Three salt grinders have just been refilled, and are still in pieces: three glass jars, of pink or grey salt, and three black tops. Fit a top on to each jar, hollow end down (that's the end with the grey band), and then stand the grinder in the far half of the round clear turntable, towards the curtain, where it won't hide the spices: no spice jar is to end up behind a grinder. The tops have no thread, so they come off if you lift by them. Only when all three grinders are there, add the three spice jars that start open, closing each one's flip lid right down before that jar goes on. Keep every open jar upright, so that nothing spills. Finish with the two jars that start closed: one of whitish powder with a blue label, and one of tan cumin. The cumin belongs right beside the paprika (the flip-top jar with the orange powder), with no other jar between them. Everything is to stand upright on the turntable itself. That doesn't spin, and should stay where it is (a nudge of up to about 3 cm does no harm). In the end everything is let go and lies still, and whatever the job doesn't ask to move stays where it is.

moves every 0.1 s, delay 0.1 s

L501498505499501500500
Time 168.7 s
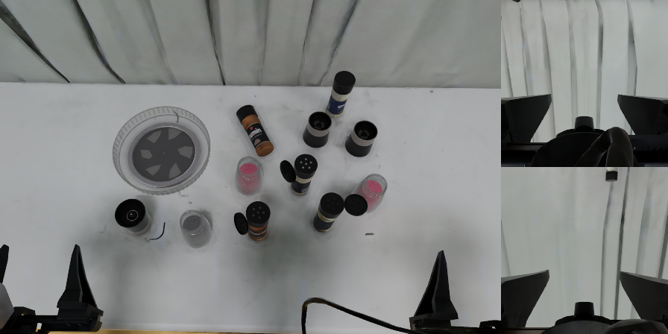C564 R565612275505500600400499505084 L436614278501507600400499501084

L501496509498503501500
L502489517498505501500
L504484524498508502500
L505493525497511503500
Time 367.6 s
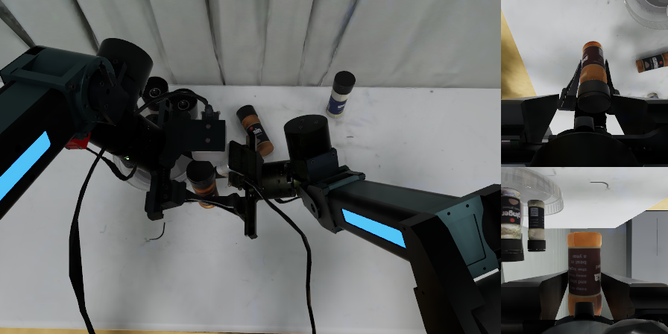C564 R477645309404526500500499400037 L480629306550587499499502600051

L505496504503502498468
R501500504 L505496501502502499479
R501500503 L505497501502502499479
R501500503 L504497501501501499479
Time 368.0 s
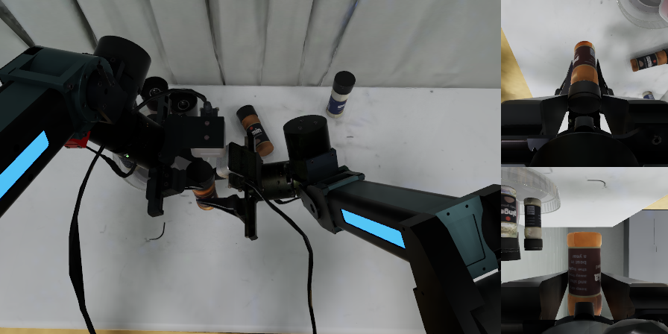C564 R477645308403526500500499400037 L479629307550587501498500600040

R500500503 L504497501
L504498500
L503499500
L503499500
L503499500
L503499500
L503499499
L502499499
L502499499
L502499499
L502499499
L502499499
R500501500499500500518 L502499499
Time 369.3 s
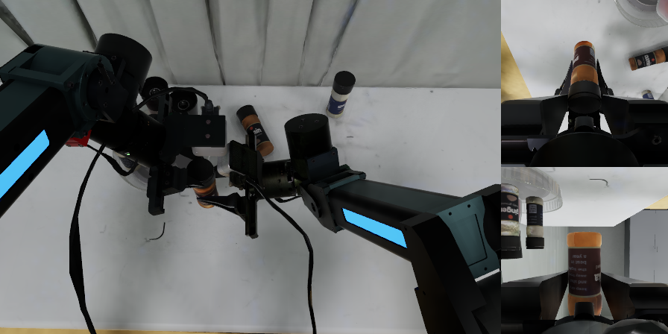C564 R477644309403526500500500400037 L480628308550587501499499600040

R500501500499500500518 L502499499
R500500499500500500513
R500500497 L494501503
R500500497 L494501503
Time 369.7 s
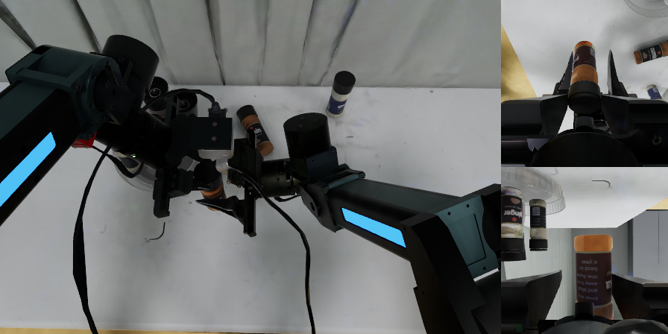C564 R477645310404527502498499400054 L482628306552585499501500600040

R501500498 L494501504
R501500498 L495502504
R505498498 L496502503
R510496498 L497501503
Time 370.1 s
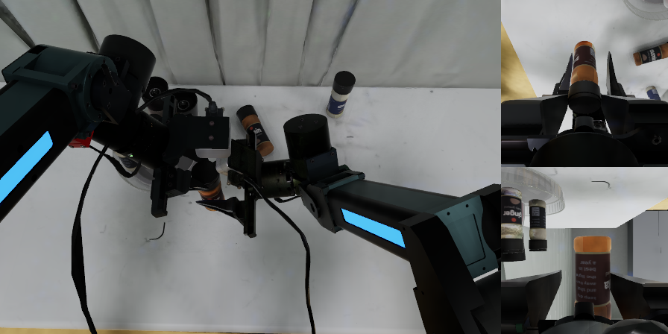C564 R478645310404527502498499400054 L481628307552586499500501600040

R521491498 L498501502
R529489497
R534489494499502499500
R535491491498504498500
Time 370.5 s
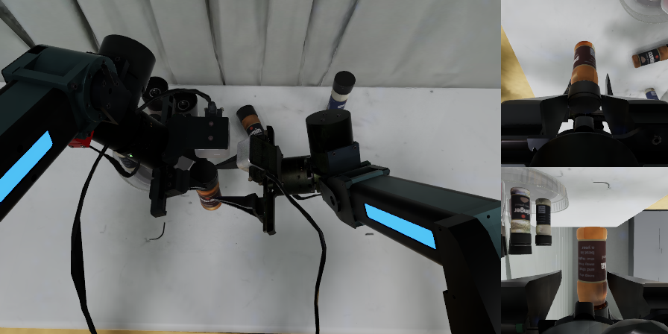C564 R488641310404527504496499400054 L481628307551586500500500600040

R527493492498504499500
R527493491498506498500 L499500501500498500490
R530493488498508497500 L497500502500496500490
R534492491498509496500 L496500503501495500490
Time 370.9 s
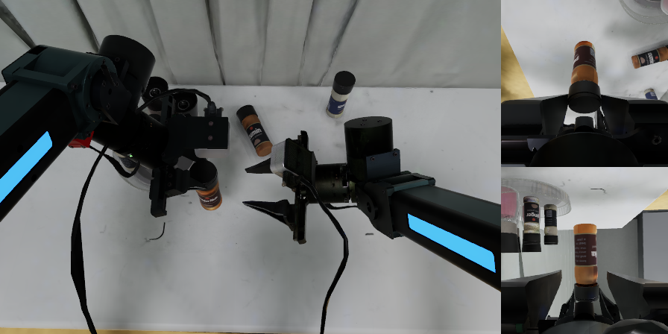C564 R500638306405530512487498401054 L480629307551586500498501600040

R535493492498510496500 L494499505501492500490
R535494490497510496500 L492498507501488499490
R534494490497510496500 L491498507501486499490
R535494490497510496500 L490498508501486500490
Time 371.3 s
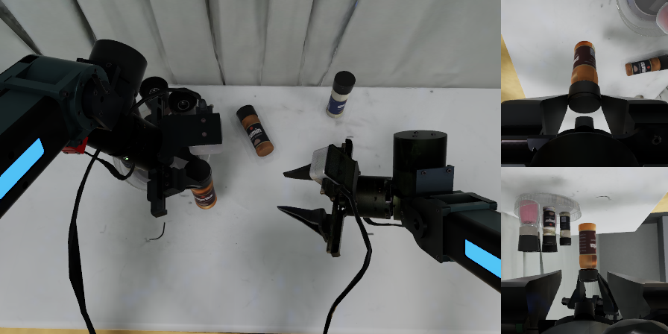C564 R514634303410535524473497404054 L477630309550586507485501599040

R535494489497511496500 L491497508501486500490
R535494489497510496500 L491497508501486500490
R534494489497510495500 L490497508501486499490
R535495488497510495500 L490497509501485499490
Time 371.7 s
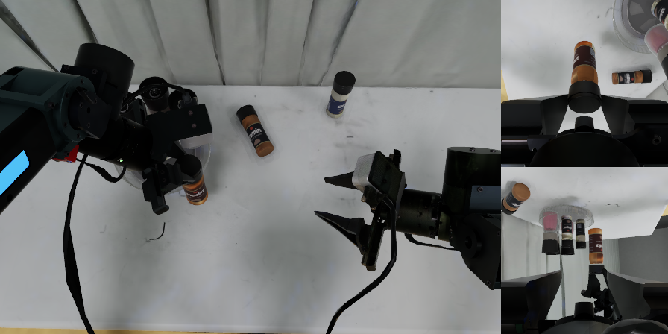C564 R528631299416541536459496409054 L474630311548587515468501595040

R534494488497510496500 L490498509501485500490
R535494488497510496500 L491498509502486500490
R535494488497510496500 L490497509502486500490
R534494488497510496500 L489497509502486500490
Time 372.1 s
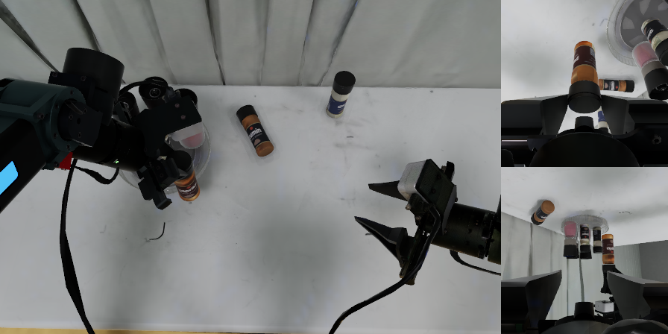C564 R542628296425546547446497416054 L470631313544587523452502588040

R533494488497510496500 L489497509502485500490
R534493488497510496500 L490497510502485499490
R533493488497509496500 L490496510502485499490
R533492488498509496500 L489496510502485500490
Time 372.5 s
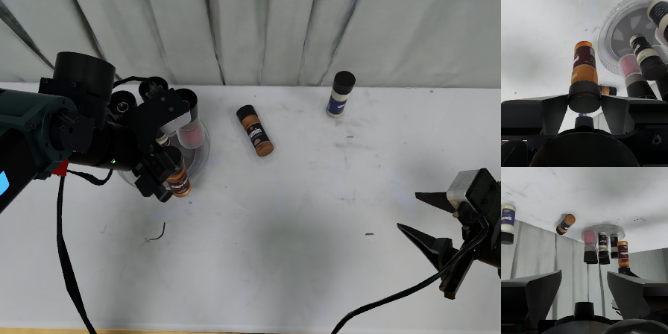C564 R556625292435552555435498424054 L466632316539587530437502577040

R534492488498510496500 L489497510502485500490
R533492488498510497500 L489497510502486500490
R528493490498508497500 L487498511502483500490
R524493491498507497500 L486498512502480500490
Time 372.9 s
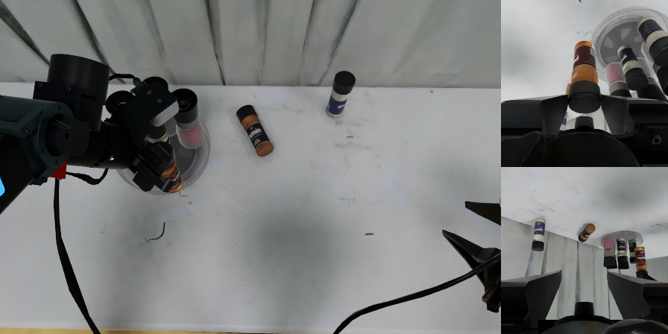C564 R569623288445556562425500434054 L462633318532588536423502564040

R513495494498504499500 L485499512502478500490
R504497497 L484500512503478500490
R499499498 L484501512503478500490
R499499499 L485501513503478500490
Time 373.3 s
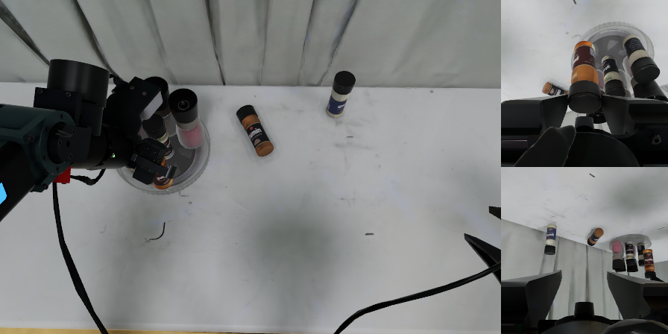C564 R573622286448558563423500437054 L457635321521588543409501542040

R499498499 L485502513502478500490
R499498499 L485506512502478500490
R499498499 L486508511502478501490
L487507511502479501490
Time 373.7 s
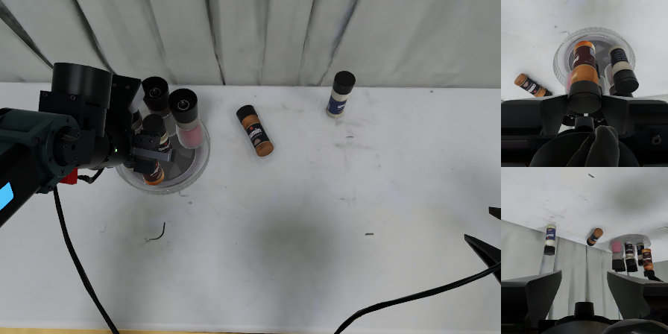C564 R573622286448558563423499437054 L452638324508588546401501516040

L491504509502485501490
L493502508502488500490
L494500509503489501490
L493500509503489501490
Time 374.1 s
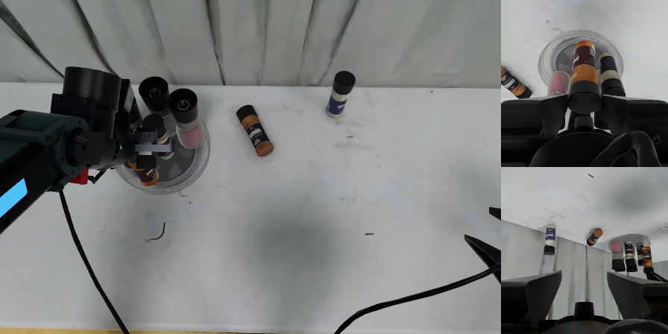C564 R573622286448558563423499437054 L449641325501589546400501500040

L493500508503489501490
L495498508503492501490
L495499508503492501490
L494500508503492502490
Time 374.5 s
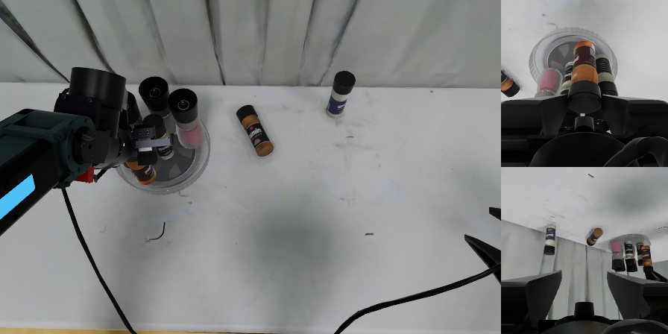C564 R573622286448558563423499437054 L448642327496589546401501489040

L495499507503493502490
L497497506503496502490
L498495505503498501490
L498495505503499501490
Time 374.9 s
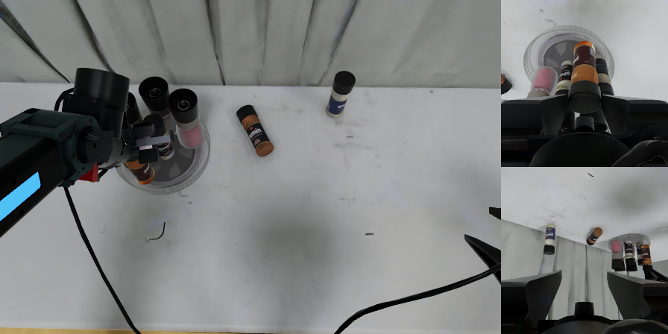C564 R573621286448558563423499437054 L447643327493589546401501484040

L498496505
L498496505
L498496504
L498497502
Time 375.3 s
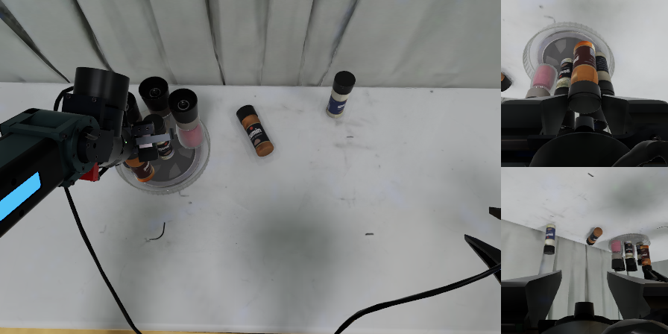C564 R573621286448558563423499437054 L447642328492588547401500484040

L499498501
hold
hold
hold
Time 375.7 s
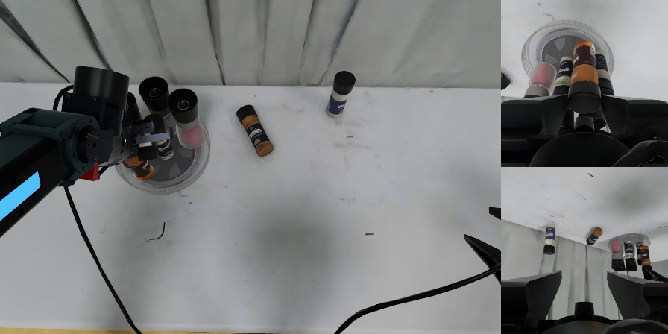C564 R573621286448558563423499437054 L447642328492587548401500484040

hold
L500502500
L500505500
L500508500
L500509499
L500510499
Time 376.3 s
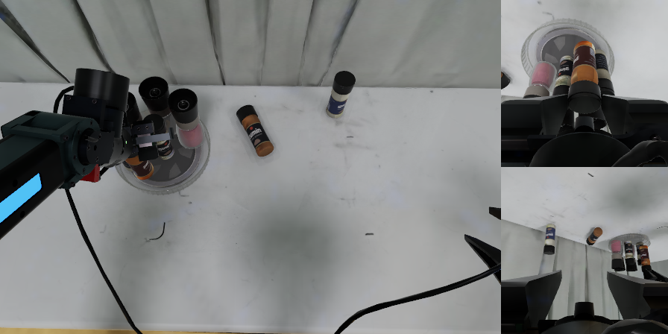C564 R573621286448558563423499437054 L447643329492587549401500484040

L500511499499500501490
L500512499
L500512499
L501510499
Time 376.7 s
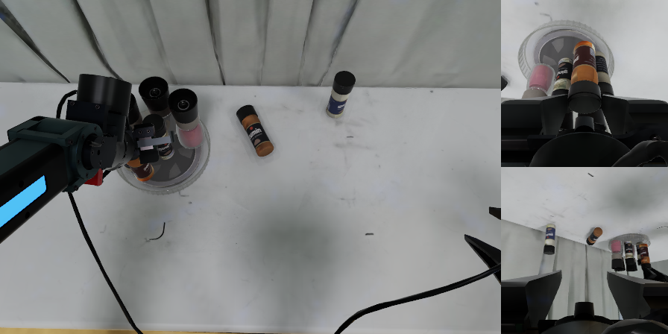C564 R573621286448558563423499437054 L446646329491587549401500483040

L501510499
L501511499
L501513498
L501513498
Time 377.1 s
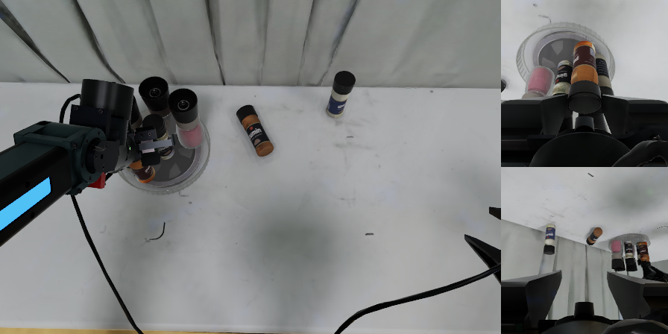C564 R573621286448558563423499437054 L446648329491587549401500483040

L501509499
L501508499
L501510499
L501509498
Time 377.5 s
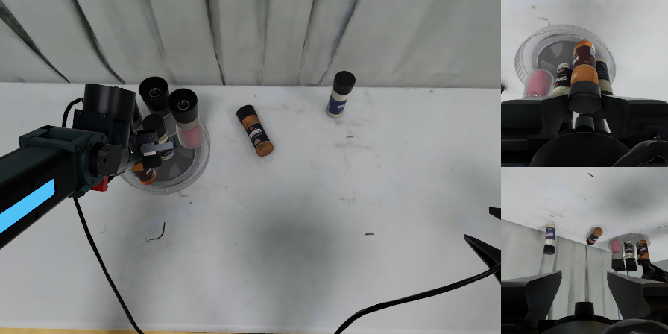C564 R573621286448558563423499437054 L446650329491587549401500483040

L501507498
L501504499499500500514
L501504499499500500512
L501505498499500500509
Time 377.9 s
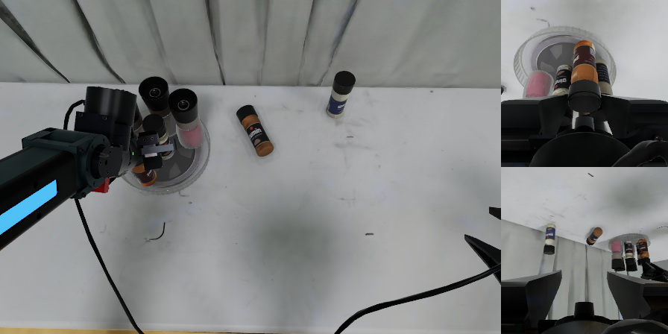C564 R573621286448558563423499437054 L446651329491587549401500483050

L501505498
L501504498
L500503498
L500502498
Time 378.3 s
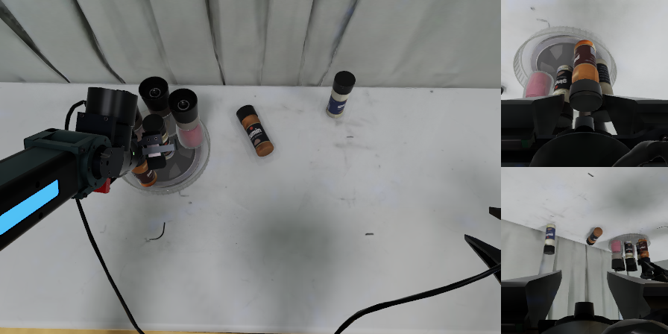C564 R573621286448558563423499437054 L446651329491587549401500483051

L500502498
L500502499
hold
hold
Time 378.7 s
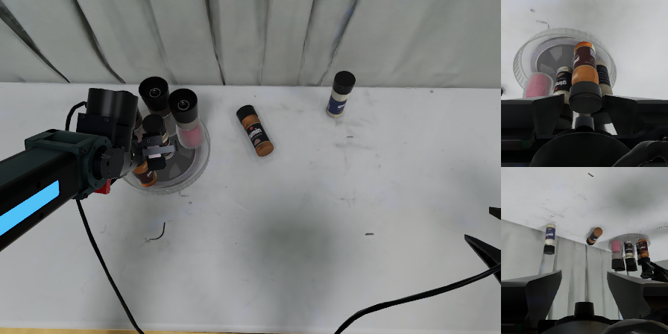C564 R573621286448558563423499437054 L446652328491587549401499483051

hold
hold
R497503508500500499513 L501494497
R495506516500500499513 L501489494
R494511527499500498507 L500482490
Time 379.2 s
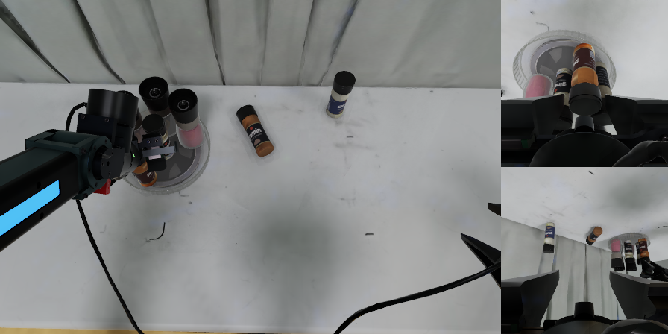C564 R571622289447557563424501435066 L446651327491587548401499483051

R493515533497501498500 L498478487
R493514535497502498500 L496478485501499500500
R494513536498503497500 L491480479501498501500
R494513537498502497500 L486481475502497501500
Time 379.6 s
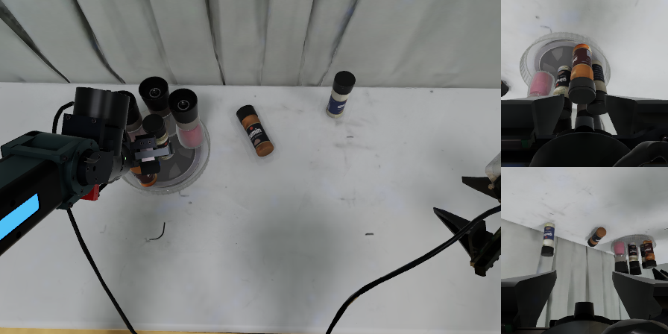C564 R567627301447560560424499435067 L445644321491587548401500483051

R494513537498502497500 L482481473502496501500
R498508523499502498500 L487487484502497500500
R497509523499502498500 L488487484502497500500
R495511530499502498500 L485484478502496500500
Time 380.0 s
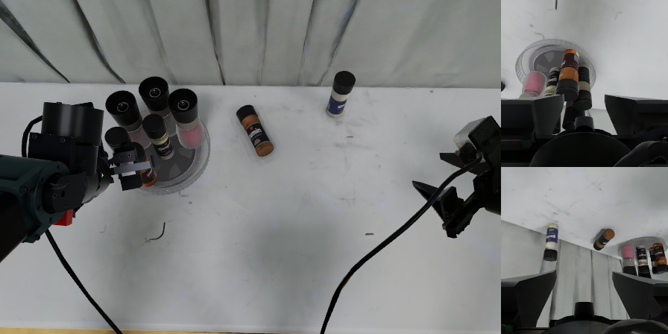C564 R565630311448562559424499435067 L440639313489586549402499479051

R492514537499502497500 L482479473503496501500
R497510523499502498500 L488486483502497501500
R497508524499502498500 L488488482501497501500
R495511530498502498500 L485485477502497500500
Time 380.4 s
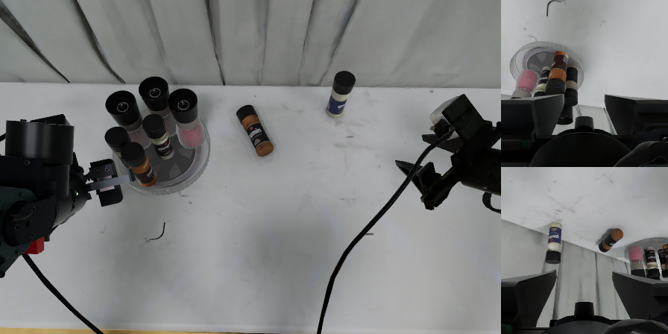C564 R562634322449563559424499435067 L435633305487585551403500475051

R492515536498502497500 L481480472503496500500
R496510522499502498500 L489487483
R497509523499502498500 L490489482501499500500
R495511531498502497500 L487486477502498500500
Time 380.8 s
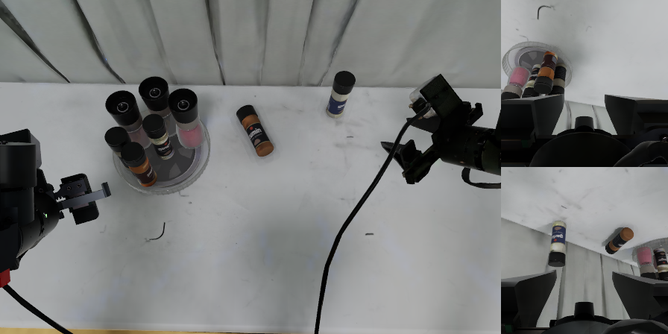C564 R559638332450565558424499435067 L430628297484584552405501470051

R491516535498502497500 L484481472502497501500
R495513520498502498500 L491488483
R497512521498502498500 L494492488
R496513530498502498500 L494493488501500500500
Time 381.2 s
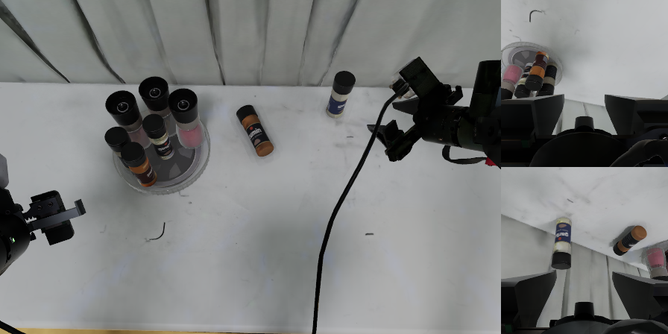C564 R556641343451567557424499435067 L425623290482583552406500467051

R491517535497501497500 L492490486
R494514520497501498500 L496493492
R496513518497502498500 L499496497
R497512523498502498500 L501498500
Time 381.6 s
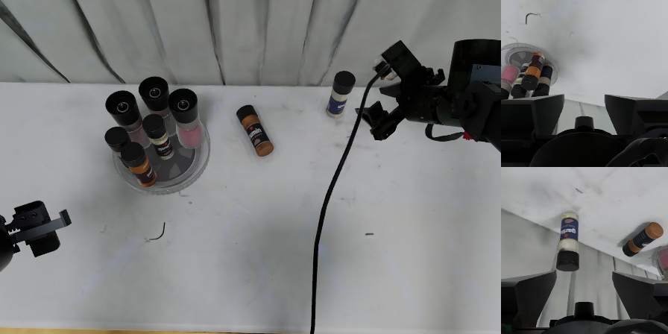C564 R553645353452568555424499435067 L423621286481583553406500466051

R495514524498502498500 L501497500
R495514518497501498500 L500497500
R497512515498502498500 L500497500
R500510508498502498500 L500498500
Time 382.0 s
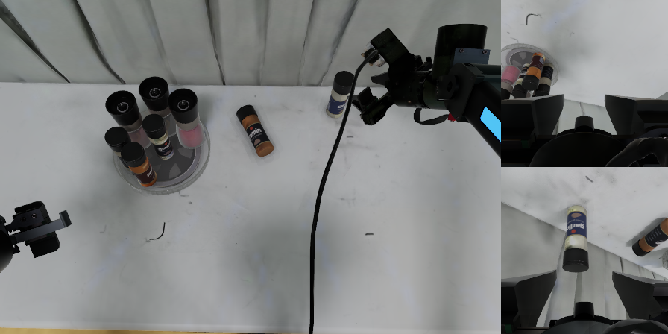C564 R551648361453569554424499435067 L423621286482583553406501466051

R500509507
R500508508
R499509509
R499509508
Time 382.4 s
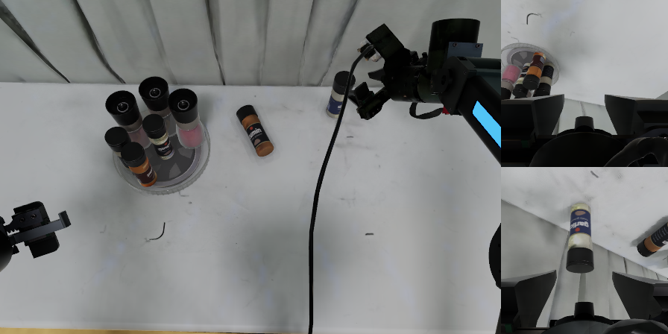C564 R550649364453570554424499435067 L423621286482583553406501467051

R499509507
R499509507
R500509507
R501508504
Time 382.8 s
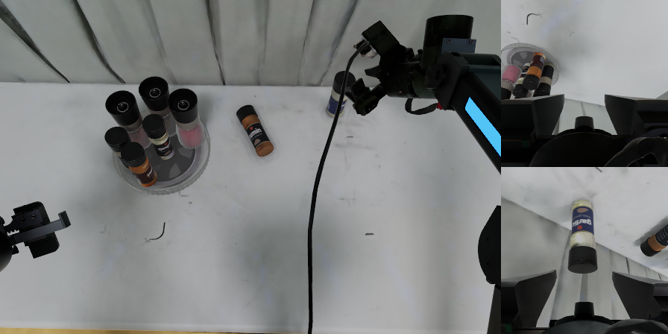C564 R549650366453570554424499435067 L423621286482583553406501467051

R501507501
R501507501
R502507501
R502506501
R502506501
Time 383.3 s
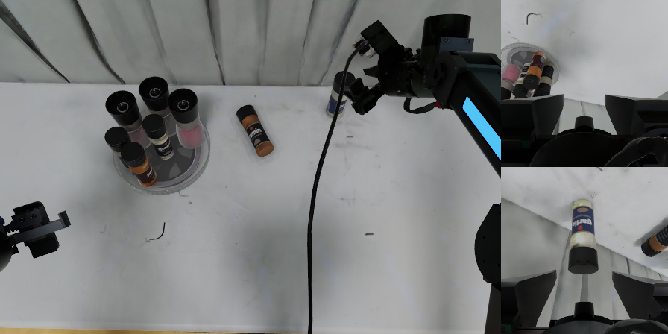C564 R549651366454570554424499436067 L423621286482583553406501467051

R501505501
R500503501
hold
hold
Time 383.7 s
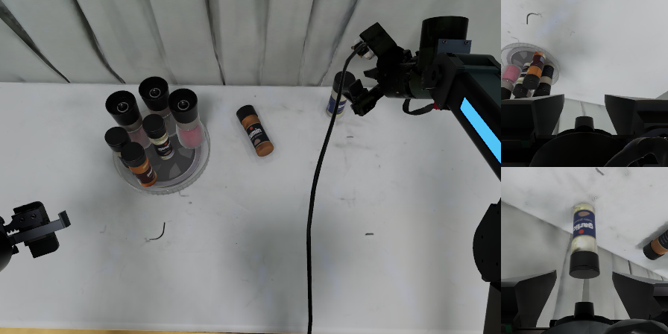C564 R549652366455571554423499436067 L423621286482583554406501467051

hold
R497506504
R494510507
R493511507
R494507507
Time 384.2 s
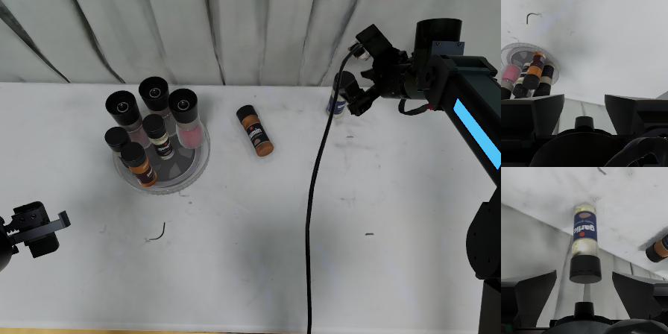C564 R548655368455571554423499436067 L423621286482583554406501467051

R496504506
R498504504
R497504503
R497505503
